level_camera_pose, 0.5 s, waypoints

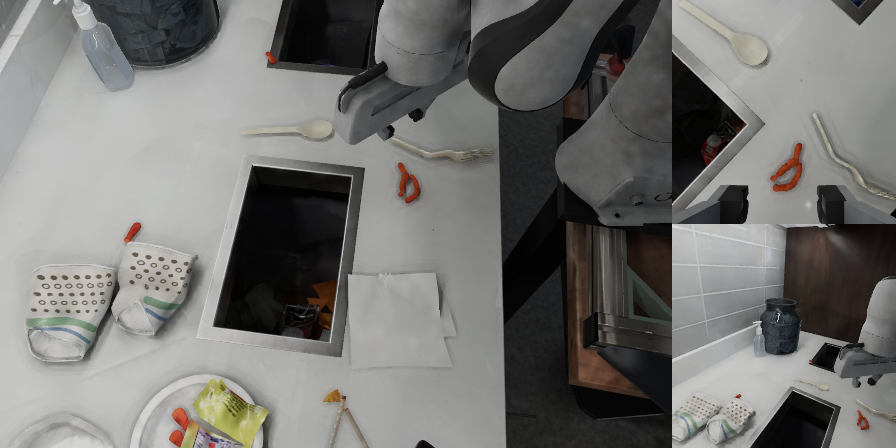R 85 542 439, -2 100 0, 81 1 59, 38. Camera 667, 0 88 47, 100 0 0
R521635360498600500581501559038

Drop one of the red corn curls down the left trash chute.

R523651356500600500591500542038
